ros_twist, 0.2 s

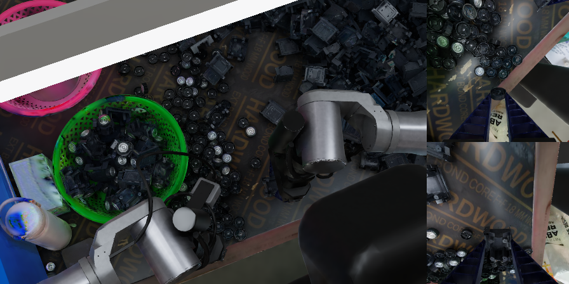R 272 -70 59, -3 10 -99, -98 20 5, 40. L 224 106 81, 4 -27 -96, -74 -66 16, 23. Camera 100 142 1211, 25 -11 -96, -41 -91 0

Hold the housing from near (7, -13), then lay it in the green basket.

right_twist: {linear: {x: 0.035, y: 0.006, z: 0.086}, angular: {x: 0.65, y: 0.15, z: -0.32}}
right_gripper: {position: 0.015}
left_twist: {linear: {x: 0.022, y: -0.056, z: 0.049}, angular: {x: -0.18, y: 0.05, z: 0.31}}
left_gripper: {position: 0.006}
